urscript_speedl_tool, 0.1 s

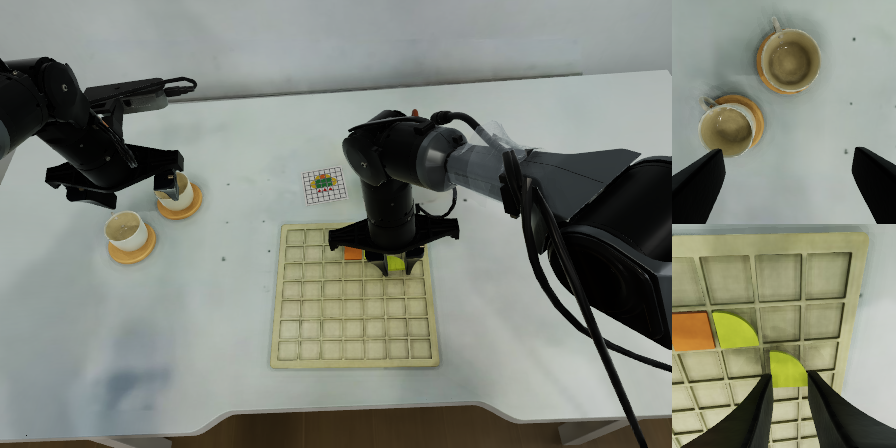R 42 599 308, 9 99 -12, 100 -9 1, 24. L -300 510 383, 2 99 17, 100 -3 9, 83. Camera 630, -6 84 53, 100 7 0

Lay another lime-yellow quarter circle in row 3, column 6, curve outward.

speedl(in_tool([-0.001, 0.003, 0.000, 0.00, 0.00, 0.00]), a=5) # right
rq_move(223) # right
speedl(in_tool([0.000, 0.000, 0.000, 0.00, 0.00, 0.00]), a=5) # left
rq_move(41) # left
